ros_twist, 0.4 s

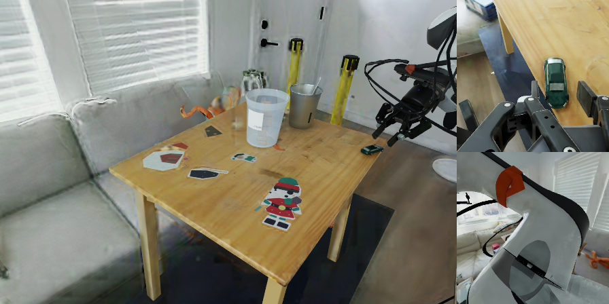R 367 -220 37, 37 66 -66, 87 -50 -1, 48. Camera 323 605 420, 48 -71 -52, -83 -56 0

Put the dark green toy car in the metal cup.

twist: {linear: {x: 0.003, y: 0.003, z: -0.021}, angular: {x: 0.00, y: 0.01, z: 0.00}}
gripper: {position: 0.047}
